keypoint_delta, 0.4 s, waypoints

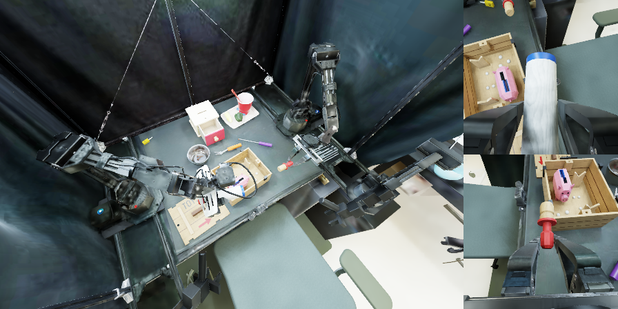R 263 694 378, -70 59 -42, -52 -1 85, 19. L -26 577 195, 56 82 15, 26 -1 -96, 39. Camera 837, 0 85 52, 100 0 0

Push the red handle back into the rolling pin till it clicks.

R459429437484507536508508505 L500500500489500538510500462
